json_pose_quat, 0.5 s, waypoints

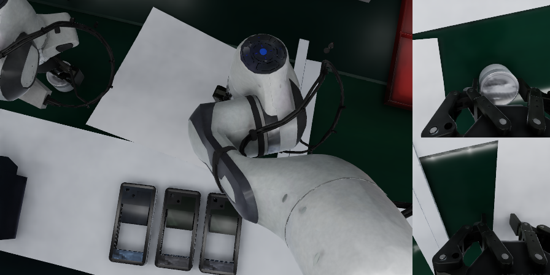R 598 -34 14, 0 0 -100, 18 98 0, 46. L 584 389 22, 0 2 -100, 20 98 2, 69. Camera 346 -15 898, 20 5 -98, 24 -97 0
{"right": {"position": [0.598, -0.034, 0.014], "rotation": [0.002, -0.091, -0.996, 0.000], "gripper": 0.046}, "left": {"position": [0.584, 0.389, 0.022], "rotation": [0.003, -0.100, -0.995, -0.009], "gripper": 0.069}}

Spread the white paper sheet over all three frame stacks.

{"right": {"rotation": [0.003, -0.091, -0.996, 0.001], "gripper": 0.045}, "left": {"position": [0.582, 0.389, 0.022], "rotation": [0.002, -0.096, -0.995, 0.001], "gripper": 0.088}}
